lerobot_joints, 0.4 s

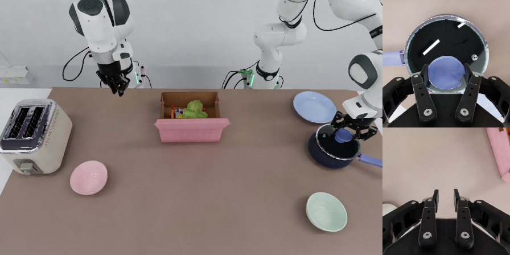R joints 52 -35 -34 -139 -19 108 -123, 385 -313 202, 1 -1 -100, 44 90 -1, 28. L joints 3 3 10 -118 0 121 50, 533 567 127, -1 1 -100, -56 -83 0, 62. Camera 1052 -32 900, -58 1 -81, 0 100 2
{"right_j1.pos": 51.8, "right_j2.pos": -34.9, "right_j3.pos": -33.7, "right_j4.pos": -139.5, "right_j5.pos": -19.4, "right_j6.pos": 108.4, "right_j7.pos": -122.8, "right_grip.pos": 32, "left_j1.pos": 2.9, "left_j2.pos": 3.2, "left_j3.pos": 9.8, "left_j4.pos": -118.1, "left_j5.pos": -0.5, "left_j6.pos": 120.8, "left_j7.pos": 50.4, "left_grip.pos": 71}

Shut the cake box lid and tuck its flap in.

{"right_j1.pos": 51.8, "right_j2.pos": -34.9, "right_j3.pos": -33.7, "right_j4.pos": -139.5, "right_j5.pos": -19.4, "right_j6.pos": 108.4, "right_j7.pos": -122.8, "right_grip.pos": 32, "left_j1.pos": 2.9, "left_j2.pos": 3.6, "left_j3.pos": 9.9, "left_j4.pos": -118.7, "left_j5.pos": -0.8, "left_j6.pos": 121.7, "left_j7.pos": 50.7, "left_grip.pos": 24}
